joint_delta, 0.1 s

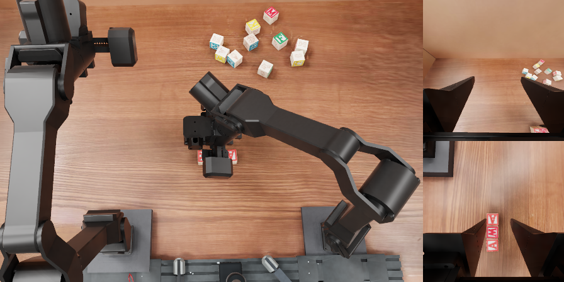R joints 48 98 63 -38 -15 -41, 208 49 81, -1 38 -92, 100 2 0, 44. L joints 1 69 74 -45 1 1, 350 251 314, 76 -1 -65, -2 -100 0, 86. Camera -49 32 894, 31 0 -95, -2 -100 -1

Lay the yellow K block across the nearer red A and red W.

R497505507498501503501
